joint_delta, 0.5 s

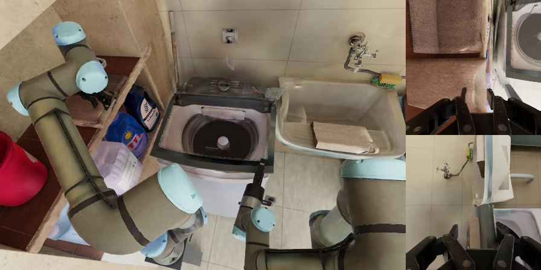R joints 2 -96 -144 -98 13 68, 384 -60 148, 98 -17 -9, -9 1 -100, 71. L joints -45 -82 -83 -95 100 227, 386 572 463, 0 25 -97, -1 -97 -25, 41. Camera -52 -3 1047, 51 22 -83, 21 -97 -13

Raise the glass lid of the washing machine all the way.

R490558523472511445499 L500500500500500500501
